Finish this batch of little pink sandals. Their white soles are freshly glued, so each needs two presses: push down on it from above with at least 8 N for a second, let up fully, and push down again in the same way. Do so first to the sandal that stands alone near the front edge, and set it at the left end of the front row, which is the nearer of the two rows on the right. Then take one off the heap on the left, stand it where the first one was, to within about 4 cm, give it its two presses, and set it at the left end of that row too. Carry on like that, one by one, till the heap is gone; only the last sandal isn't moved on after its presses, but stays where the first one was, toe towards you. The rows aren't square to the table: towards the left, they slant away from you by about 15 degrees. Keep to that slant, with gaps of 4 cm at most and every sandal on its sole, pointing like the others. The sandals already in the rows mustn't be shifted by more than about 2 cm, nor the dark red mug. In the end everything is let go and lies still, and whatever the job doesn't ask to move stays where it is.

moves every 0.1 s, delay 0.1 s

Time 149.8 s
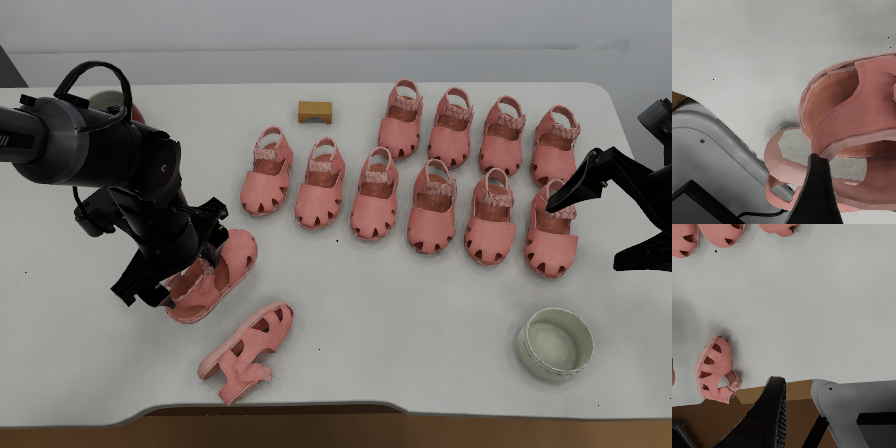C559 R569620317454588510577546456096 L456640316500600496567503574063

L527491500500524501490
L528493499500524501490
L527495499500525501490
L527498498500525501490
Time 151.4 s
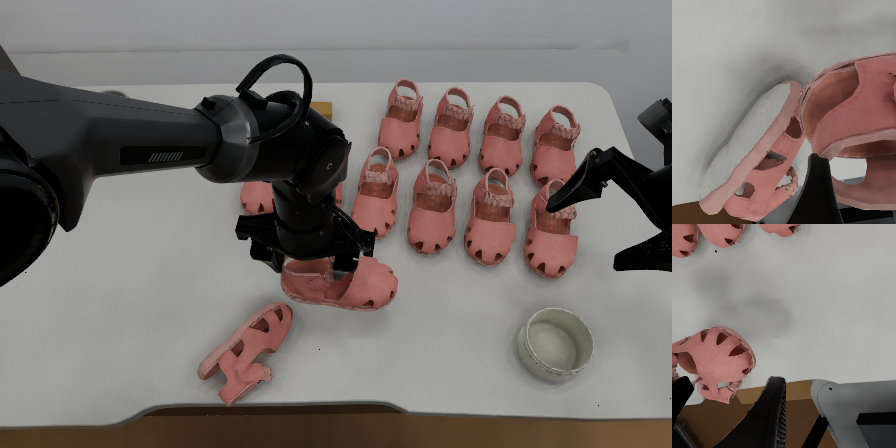C559 R569620317454588510577546456096 L493637318498600499598502478063

L527512498500525501490
L527513498500525501490
L527514498500525501490
L527515498500525501490
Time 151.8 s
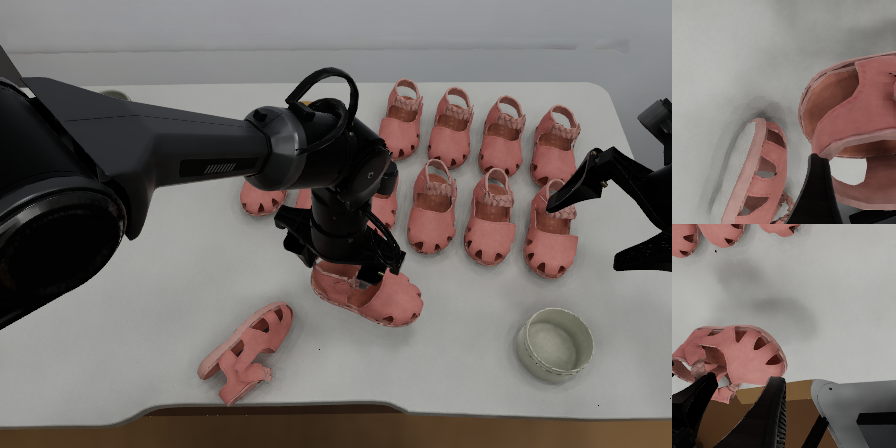C559 R569620317454588510577546456096 L502640319498600500588502453063

L527516498500525501490
L528517497500524501490
L528518496500524501490
L528520496500524501490
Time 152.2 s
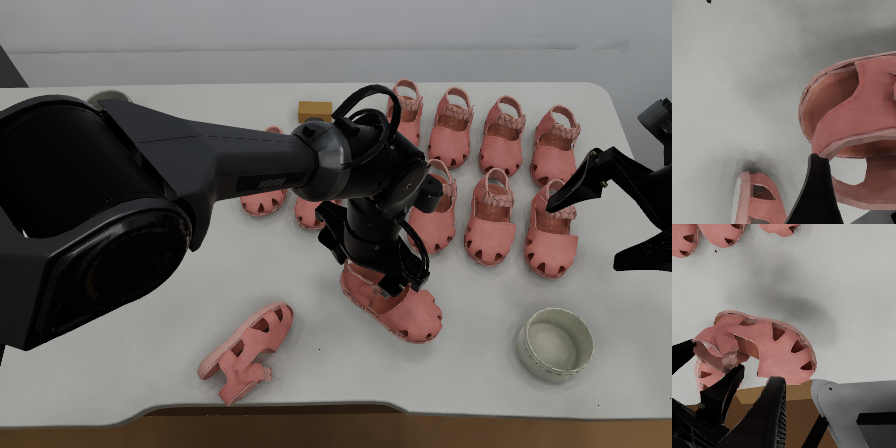C559 R569620317454588510577546456096 L511644320498600501572502431063

L527522496500524501490
L518517496500516501490
L512518496500511501490
L509520497500508501490
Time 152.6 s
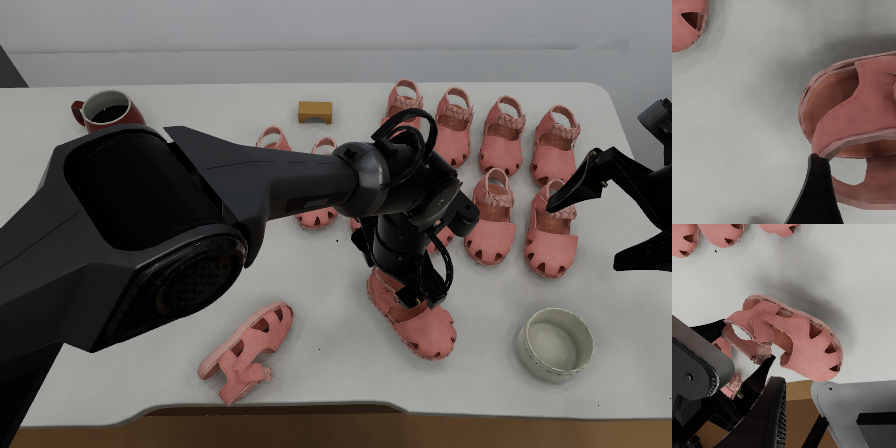C559 R569620317454588510577546456096 L518650319498600502554503416063

L509521497500507500490
L507516497500506500490
L505514497500503500490
L506512499
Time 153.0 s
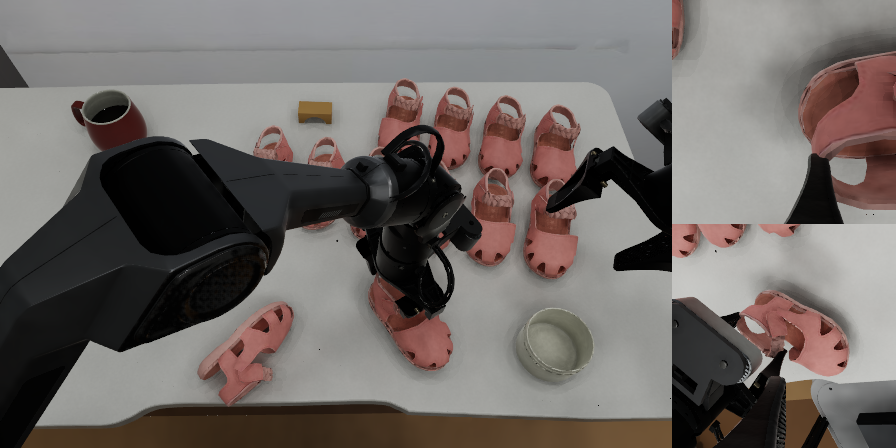C559 R569620317454588510577546456096 L519655319496600501549503413063

L506513499
L506513499
L506512499
L506511499
